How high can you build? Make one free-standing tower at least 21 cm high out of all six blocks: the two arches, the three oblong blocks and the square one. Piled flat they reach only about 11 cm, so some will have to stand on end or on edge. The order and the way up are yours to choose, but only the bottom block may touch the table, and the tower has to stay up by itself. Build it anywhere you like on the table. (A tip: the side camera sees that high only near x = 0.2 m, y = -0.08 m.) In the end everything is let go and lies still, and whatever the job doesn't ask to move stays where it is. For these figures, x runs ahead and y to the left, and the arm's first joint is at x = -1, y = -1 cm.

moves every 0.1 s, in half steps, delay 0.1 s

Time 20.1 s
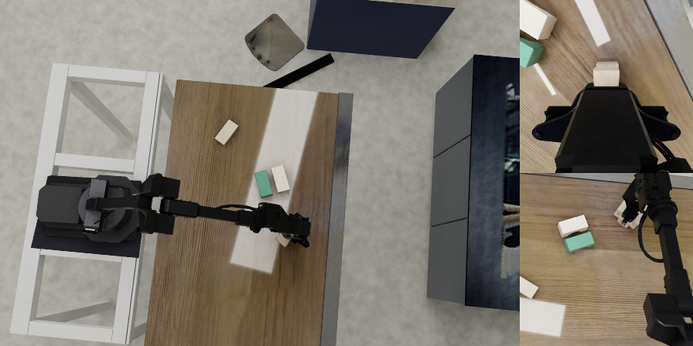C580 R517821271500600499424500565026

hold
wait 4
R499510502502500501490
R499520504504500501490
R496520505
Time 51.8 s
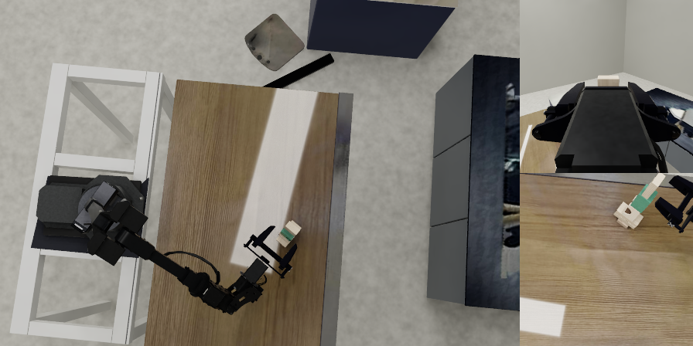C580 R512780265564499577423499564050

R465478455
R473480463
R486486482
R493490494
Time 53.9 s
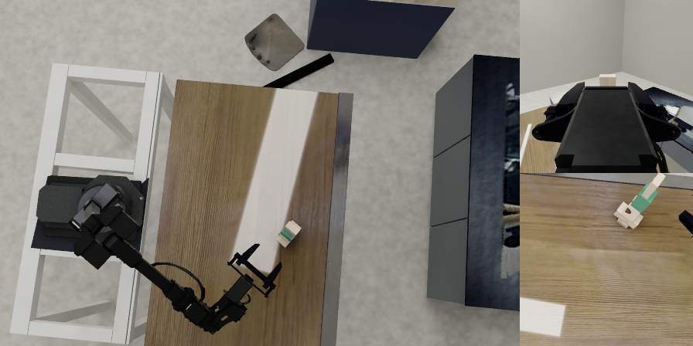C580 R506777259565499576424500565050

done
